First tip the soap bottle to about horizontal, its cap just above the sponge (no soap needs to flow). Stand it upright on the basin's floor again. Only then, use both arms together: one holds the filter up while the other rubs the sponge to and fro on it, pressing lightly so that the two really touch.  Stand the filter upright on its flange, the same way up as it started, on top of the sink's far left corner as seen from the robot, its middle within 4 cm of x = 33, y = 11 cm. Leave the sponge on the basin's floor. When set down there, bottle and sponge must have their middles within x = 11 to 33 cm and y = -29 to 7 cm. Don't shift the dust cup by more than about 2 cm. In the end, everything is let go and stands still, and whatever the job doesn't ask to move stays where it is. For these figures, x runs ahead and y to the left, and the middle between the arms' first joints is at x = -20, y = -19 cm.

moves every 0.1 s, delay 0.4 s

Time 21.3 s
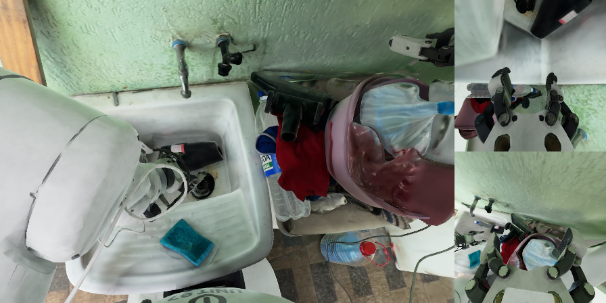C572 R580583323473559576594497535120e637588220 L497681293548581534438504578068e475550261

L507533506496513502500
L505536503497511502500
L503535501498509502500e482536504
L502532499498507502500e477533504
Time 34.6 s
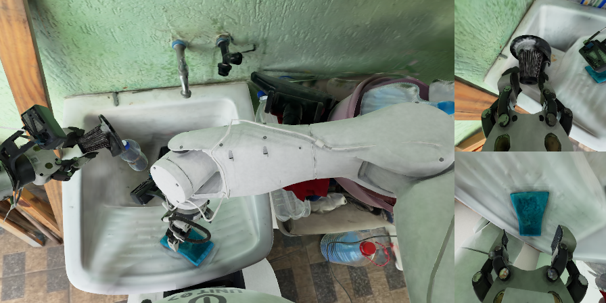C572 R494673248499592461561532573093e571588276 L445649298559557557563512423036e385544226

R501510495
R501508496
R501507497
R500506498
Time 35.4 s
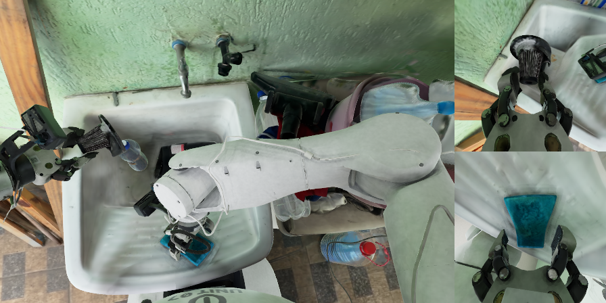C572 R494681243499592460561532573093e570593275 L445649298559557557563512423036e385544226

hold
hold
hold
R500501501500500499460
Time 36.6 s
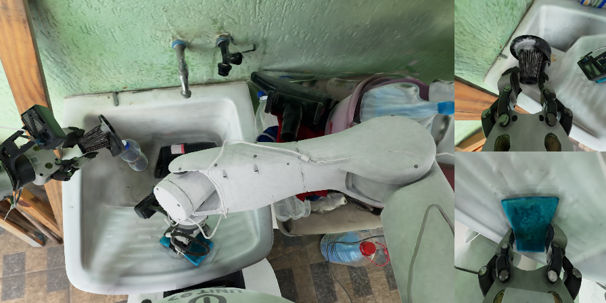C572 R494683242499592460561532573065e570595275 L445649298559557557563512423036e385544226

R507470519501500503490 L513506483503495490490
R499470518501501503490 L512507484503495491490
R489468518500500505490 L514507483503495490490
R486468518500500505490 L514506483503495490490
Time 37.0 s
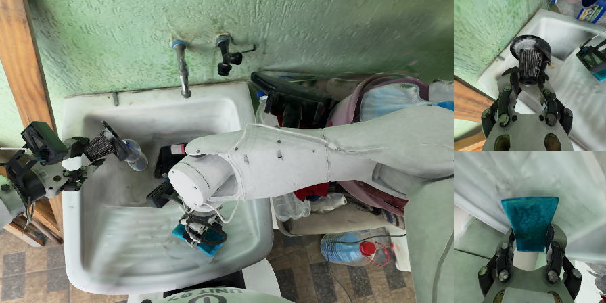C572 R502674248500591460561532573065e578587276 L449650293560546565570509429036e382552223

R483470519500501505490 L514507482502494490490
R480470518500501506490 L515507481503494490490
R479470516500501505490 L516508481503495490490
R479470515500500505490e490481503 L516508481503495490490
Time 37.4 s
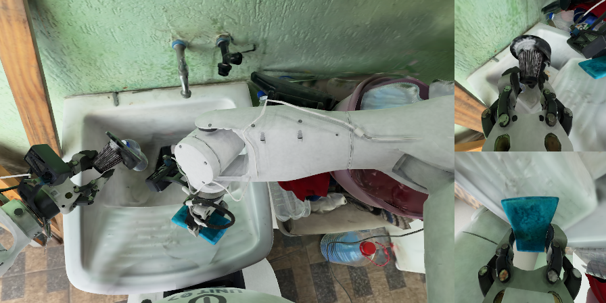C572 R503664254497591459559534573065e582582276 L453651289561535571575504434036e380559223

R477470516501500506490e488479503 L515508480503494490490
R479472518502501505490 L516509480503494490490
R477473516501501505490 L516509480503494489490
R474473516500500506490 L517508480503494488490e509543495
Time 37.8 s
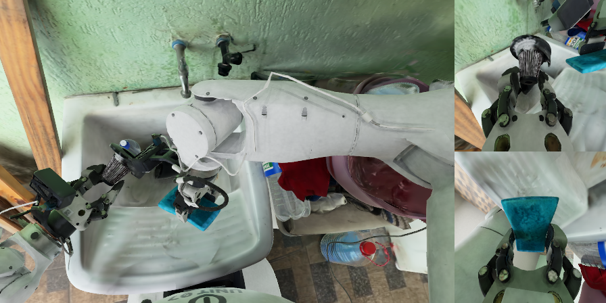C572 R495651261490590458558539571065e580577277 L459653282558521579581496442036e381571226

R474474515500500506490 L516509480503494489490e509542489
R468480516501501506490e478487501 L513507485501498494490
R469488513500500505490e475489500 L507503493
R474495511501500503490
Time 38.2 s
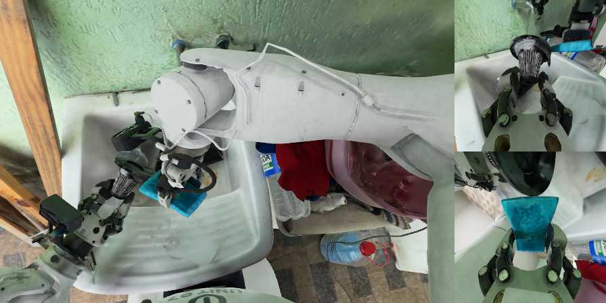C572 R488641267484590459556542571065e575571278 L464654276552507585585487450036e384584228

R479496509500501503490 Le496503489
R487497504 Le496504487
R489501501 L498500499
R488503499500499502490e490495499
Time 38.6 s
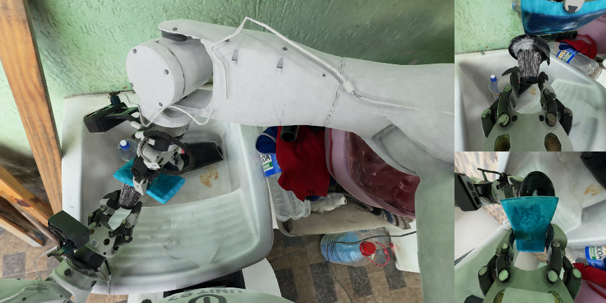C572 R477635272478589459553546571065e568568278 L467656272549502587586482452035e386593225

R488503498e490494499
R492502501
R493502501 Le497503488
R493502500 Le497503488
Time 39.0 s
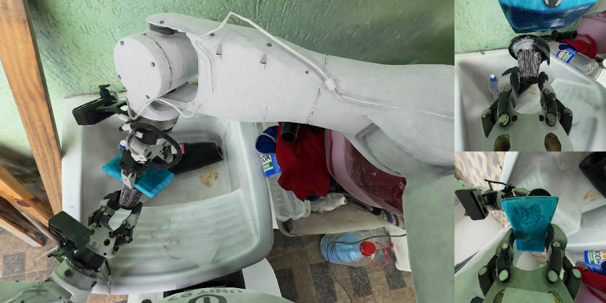C572 R472636274476588459553548570065e563569278 L467656272549502587586482452035e385594223

R493502499500500502490
R492502499
R494501499e494494499
R495499500e495493499
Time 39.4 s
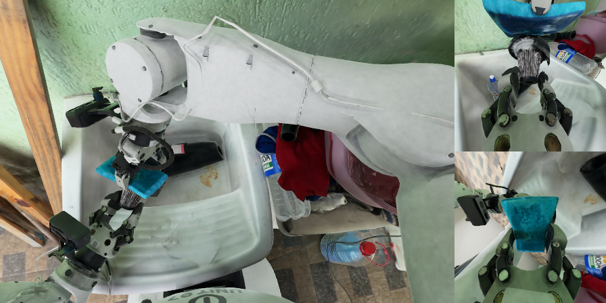C572 R469637274476588459552547571065e560568278 L468656271550502587585482451035e385594221

R498498502
R498498501
R498498500
R498498499
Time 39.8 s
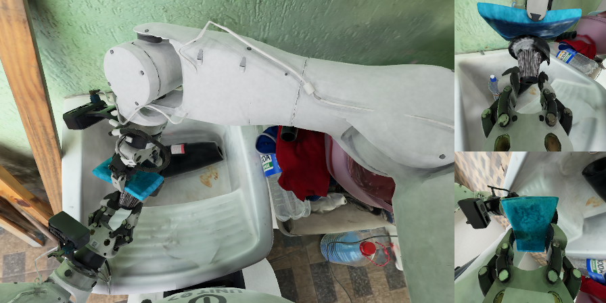C572 R467639274474587459552548571065e558568277 L467656272549502587586482452035e384594220

R499498499
R499498500
hold
hold
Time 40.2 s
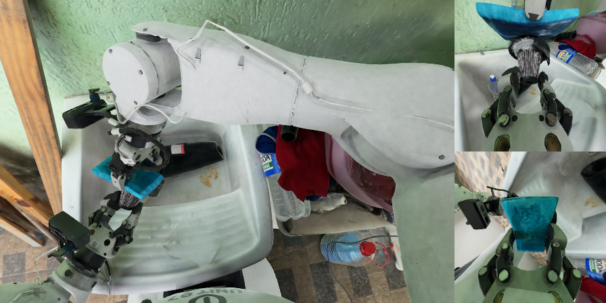C572 R467639274475588459552548571064e558567277 L467656271549502587586482452035e384594220

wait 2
R506501494
R512503489
R519502486
R523501484
R509502493
R492504503
R477507512
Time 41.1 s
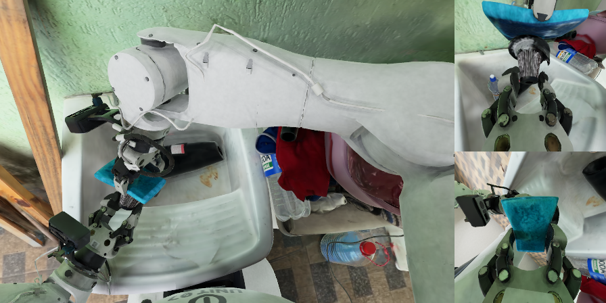C572 R469638272473588460551548571064e561567278 L467656271549502587586481452035e384594220

R471508517 L501499501
R475508514 L502499500
R480508511 L502499500
R481508510
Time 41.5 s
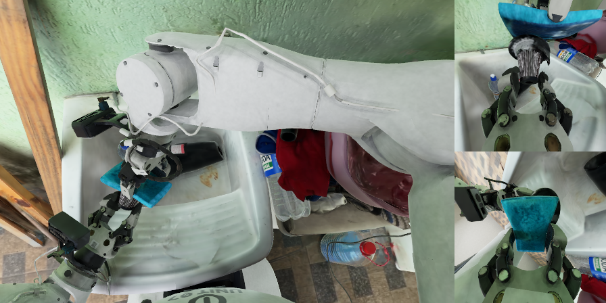C572 R470639271474587459551548571064e562567278 L467657271549503587586482452035e384594220

R496504501
R512500493
R526496486
R533495481 L497502501
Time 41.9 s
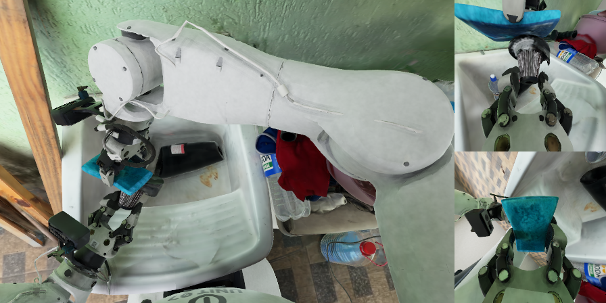C572 R461641277474587459551549571064e552569276 L467656272549502587586482452035e384594220

R529497482 L497501501
R523499483 L497501501
R521500484 L497501502
R507502493 L498501501
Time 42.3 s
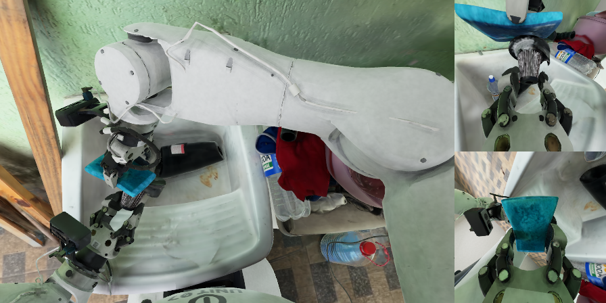C572 R465640275473588460552548571064e556568277 L468656271550502587585481451035e384594220

R492504503
R478507511
R471508516 L502499499
R474508513 L503498499
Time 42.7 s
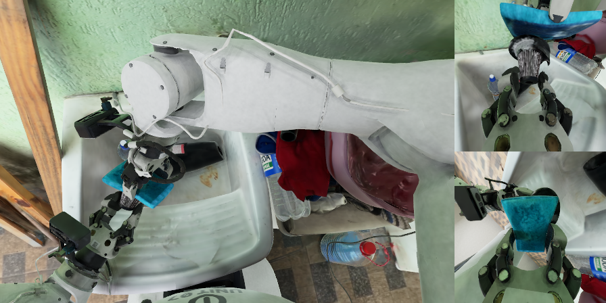C572 R473638270473588460551548571064e565566278 L467656271549502587586481452035e384594220

R479508511 L502499499
R481508510 L502499499
R497504502
R512500493
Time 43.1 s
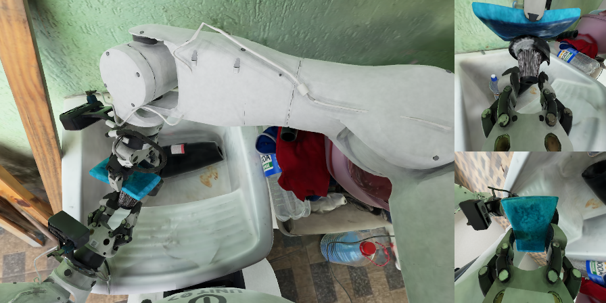C572 R466639274474587459551548571064e557568277 L467657272549502587586482452035e384594220

R526497486
R533496481e536485506 L497502501
R529497482e530487503 L497501502
R525500484 L498501502
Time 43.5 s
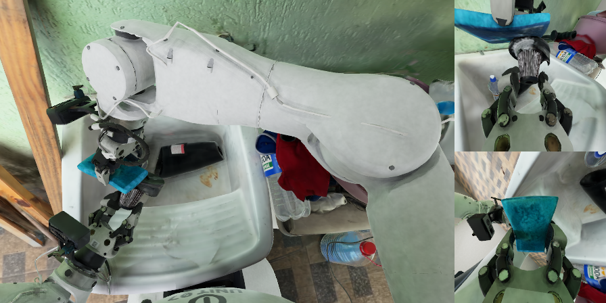C572 R460641277474587459551548571064e550570276 L468656271550502587586481452035e384594220

R522501485 L498501502
R508502494 L498500501
R492505503
R478507512
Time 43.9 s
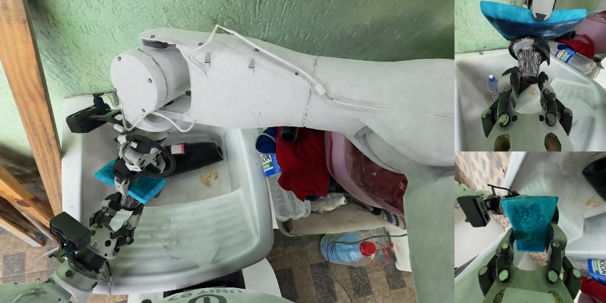C572 R469638272473588460551548571064e561565278 L468656271550502587585481451035e384594220

R471508517 L503499499
R475508514 L503499498
R480508510 L502499499
R481508510 L502499499
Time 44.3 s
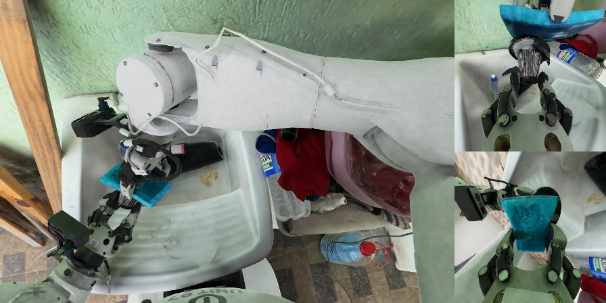C572 R470639271474587459551548571064e562565277 L466657272549502587586482453035e384594220

R496504502
R512500493
R526497486
R533496481 L497502501
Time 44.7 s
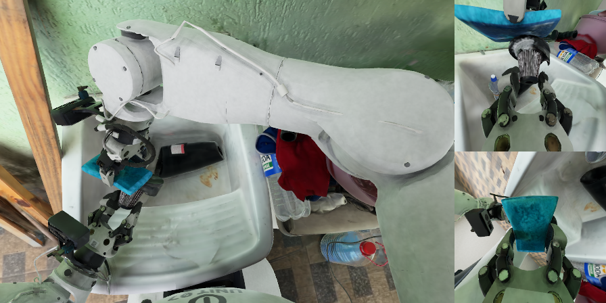C572 R462640276474587459551549571064e551568276 L467656272549502587586482452035e384594220

R529497482 L497501502
R524499483 L497501502
R522500484 L497501502
R507502493 L497501502
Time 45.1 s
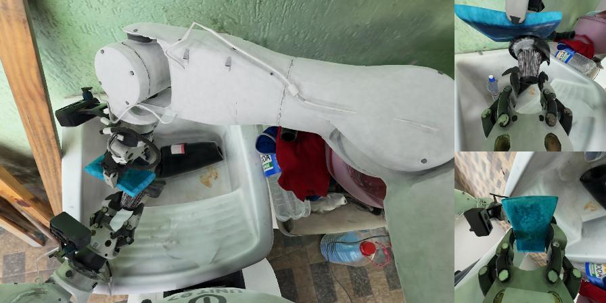C572 R465640275473588460552548571064e556567277 L468656271550502587585481451035e384594220

R491504503 L498500501
R477507511
R473508515 L503499499
R475508513 L503499499
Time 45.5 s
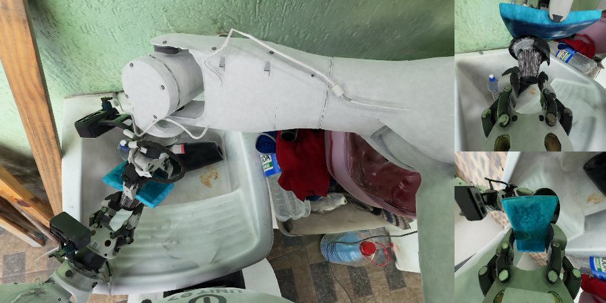C572 R473638270473588460551548571064e564565278 L467656271549502587586481452035e384594220

R480508511 L503499499
R484507509 L502499499
R488506506
R498495506
